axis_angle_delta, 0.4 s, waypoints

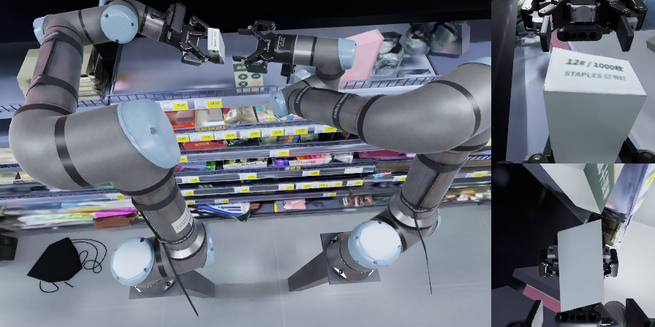R 545 13 214, 31 95 -9, -89 25 -38, 78. L 588 78 160, -2 -85 -52, -89 25 -38, 59. Camera -127 23 764, 46 -2 -89, -6 -100 -1

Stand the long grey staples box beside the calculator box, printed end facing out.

right position: 1.5 4.9 -0.5; rotation: -0.39 -0.83 -0.40 1.2; gripper: 7.9
left position: 0.1 0.0 0.0; rotation: -0.04 0.97 -0.25 0.1; gripper: 1.8
